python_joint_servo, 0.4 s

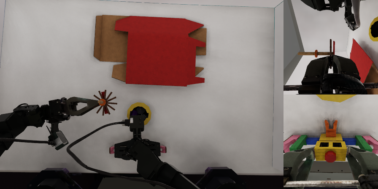R joints 57 16 31 12 49 48, 145 1 68, -20 1 -98, 0 -100 -1, 59. L joints 10 15 46 90 -89 60, 315 127 234, 17 -99 -1, 0 1 -100, 3. Camera 298 -4 854, 7 -1 -100, -1 -100 1
right.servo_j([0.988, 0.286, 0.538, 0.206, 0.855, 0.845])
right.gripper.move(0.059)
left.servo_j([0.174, 0.254, 0.804, 1.565, -1.555, 1.041])
left.gripper.move(0.003)

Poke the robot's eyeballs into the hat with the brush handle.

right.servo_j([0.984, 0.276, 0.544, 0.207, 0.859, 0.841])
right.gripper.move(0.022)
left.gripper.move(0.000)
